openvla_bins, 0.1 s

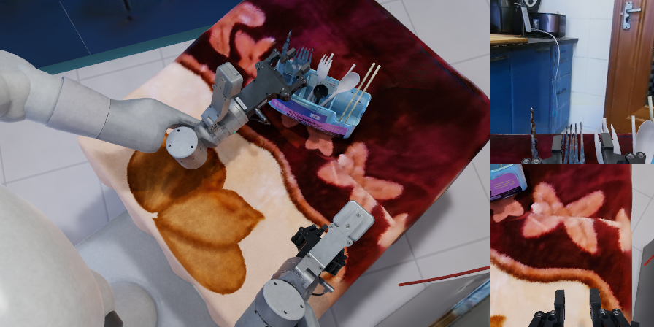R 138 123 851, 43 -27 86, 76 62 -19, 22. L 94 -187 952, 77 -63 6, 61 72 -33, 34. Camera 1020, 0 -29 -96

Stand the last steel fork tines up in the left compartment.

128 128 128 128 128 128 79 124 131 126 128 128 128 125
